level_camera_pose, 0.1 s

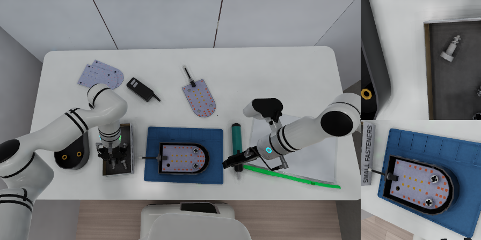R 122 690 72, -46 87 -17, 84 49 22, 22. L -255 803 97, -21 92 -32, 97 24 4, 16. Camera 852, -3 96 29, 100 3 0
R531673268454587483584549522022 L436701274479592468597524504016

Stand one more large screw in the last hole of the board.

L441692276484596478598517502010
